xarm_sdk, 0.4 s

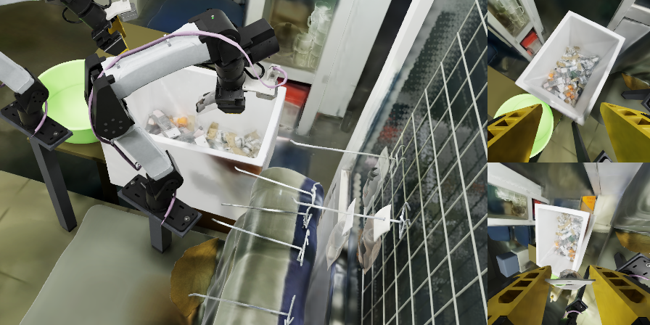R 203 -288 611, 45 9 -89, -76 -47 -44, 52. L 250 105 539, 44 -44 -78, -65 -76 6, 79. Camera -490 -666 1300, 59 28 -76, 54 -83 12
right.set_servo_cartesian([203.4, -288.4, 610.6, -153.7, -8.3, -62.2])
right.set_gripper_position(471)
left.set_servo_cartesian([250.1, 104.9, 538.6, 175.6, -38.2, -37.6])
left.set_gripper_position(707)

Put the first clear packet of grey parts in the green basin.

right.set_servo_cartesian([232.0, -235.6, 574.9, -157.5, 4.0, -62.9])
right.set_gripper_position(420)
left.set_servo_cartesian([248.7, 74.2, 527.4, 175.8, -42.4, -45.6])
left.set_gripper_position(706)
